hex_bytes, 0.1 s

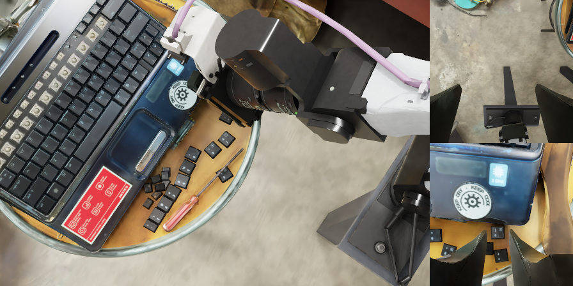R 0 723 232, -62 72 32, 44 -1 90, 26. L -265 451 -148, -38 88 28, 58 0 81, 87. Camera 757, 0 98 22, 100 0 0

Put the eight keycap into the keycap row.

7F27DB7EB8207B178CB38800800800800800800000
